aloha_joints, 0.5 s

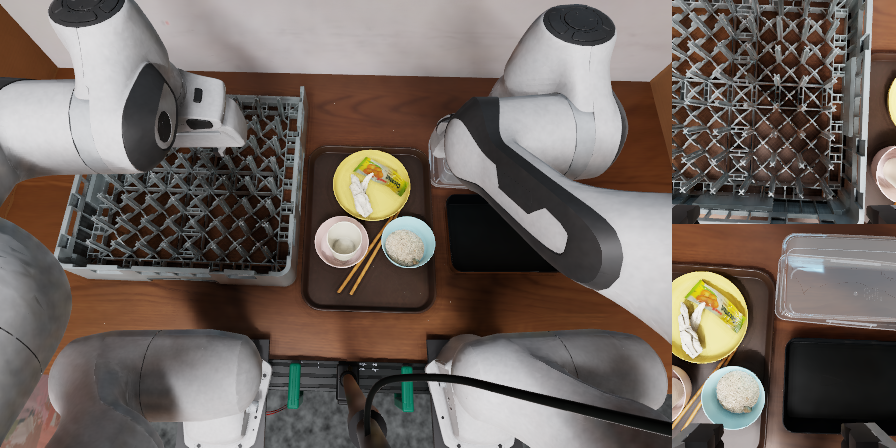R joints 3 -34 2 -159 0 125 47, 340 -222 310, 0 -2 -100, 4 -100 2, 55. L joints 1 -38 1 -157 1 120 46, 337 261 338, 1 0 -100, 1 -100 0, 78. Camera 15 27 911, 32 0 -95, 0 -100 0
[0.011, -0.663, 0.015, -2.745, 0.010, 2.098, 0.797, 1.00, 0.051, -0.596, 0.040, -2.773, 0.006, 2.174, 0.825, 0.71]

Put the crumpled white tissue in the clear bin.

[0.011, -0.663, 0.015, -2.745, 0.010, 2.098, 0.797, 1.00, 0.146, -0.063, 0.164, -2.561, 0.053, 2.192, 0.921, 0.72]
